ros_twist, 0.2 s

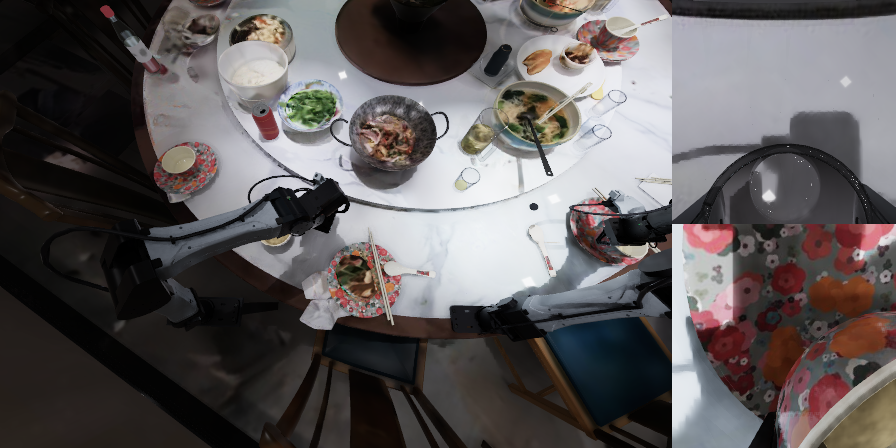R 218 -718 64, -4 -11 -99, 2 -99 11, 8. L 276 69 84, 39 -10 -91, -34 -94 -4, 52. Camera 42 1 718, 31 3 -95, 2 -100 -3

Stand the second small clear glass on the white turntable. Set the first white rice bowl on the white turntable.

right_twist: {linear: {x: -0.041, y: 0.092, z: 0.090}, angular: {x: -0.05, y: -0.04, z: 0.00}}
right_gripper: {position: 0.002}
left_twist: {linear: {x: 0.111, y: 0.066, z: 0.056}, angular: {x: 0.02, y: 0.01, z: 0.09}}
left_gripper: {position: 0.047}
